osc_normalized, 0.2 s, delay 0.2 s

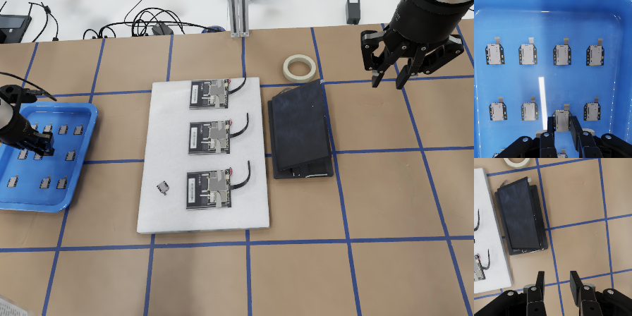R 512 -250 358, 0 -2 -100, -17 -99 2, 34. L 570 549 44, 0 0 -100, -5 -100 0, 24. Camera 188 -11 778, 42 4 -91, -2 -100 -5

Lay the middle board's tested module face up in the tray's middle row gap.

[0.000, 0.000, 0.000, 0.000, 0.000, 0.000, 0.22, 0.003, 0.001, -0.026, 0.000, 0.000, 0.000, 0.99]
